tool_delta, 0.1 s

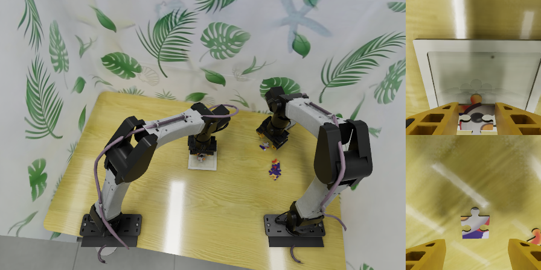R 268 799 399, 1 100 -2, 64 -2 -76, 50. L 5 811 351, -2 100 -3, 100 2 -4, 29. Camera 844, 1 88 47, 100 -1 0

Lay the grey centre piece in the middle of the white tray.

R500500500500500500499 L509502504499503501495
